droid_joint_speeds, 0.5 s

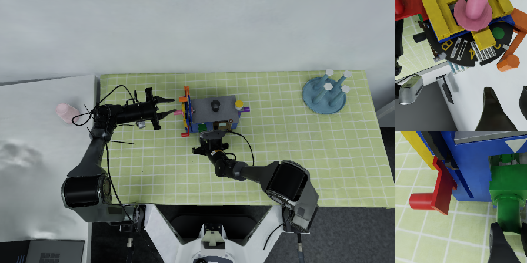R joints 60 110 -48 63 -26 -17, 293 25 45, 65 34 -68, 21 -94 -27, 21. L joints 5 92 -60 -74 61 -46, 368 138 220, 38 -81 -45, 89 20 40, 28. Camera -4 -1 999, 33 5 -94, 0 -100 -6

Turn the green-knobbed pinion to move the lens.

[0.03, 0.02, -0.04, 0.19, -0.04, -0.24, 0.64, 0.00, 0.00, 0.00, 0.00, 0.00, 0.00, 0.72]
